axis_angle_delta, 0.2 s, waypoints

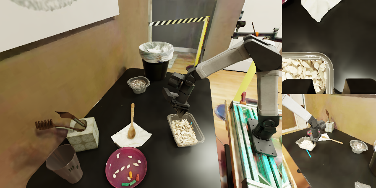R 360 -13 89, 24 29 -93, 48 -87 -14, 12. Camera 343 557 652, 32 -73 -60, -92 -38 -4

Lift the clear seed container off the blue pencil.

position: 0.2 0.0 0.0; rotation: 0.63 -0.71 -0.30 0.3; gripper: 0.0
